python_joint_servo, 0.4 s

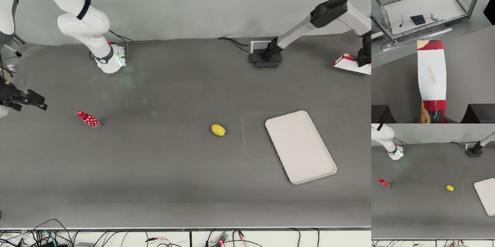R joints 75 117 94 -26 -1 6, 130 495 109, 16 62 -77, 94 -33 -8, 31. Camera 822 -499 1064, -34 -3 -94, 1 100 -4
arm.servo_j([1.302, 2.043, 1.632, -0.460, -0.013, 0.099])
arm.gripper.move(0.031)

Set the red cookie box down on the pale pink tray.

arm.servo_j([1.202, 1.986, 1.531, -0.422, -0.040, 0.065])
arm.gripper.move(0.026)
